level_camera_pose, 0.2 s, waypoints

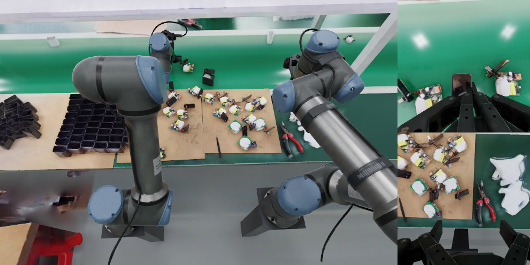R 326 774 513, 0 100 0, 100 0 5, 87. L -154 941 899, 3 87 50, 100 0 -5, 2. Camera 994, -1 89 46, 100 1 0
R582693378500600500600500505087 L462735475503587550600500495002

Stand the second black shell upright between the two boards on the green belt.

R582694378500600500600500505087 L462740477502587550600500496016
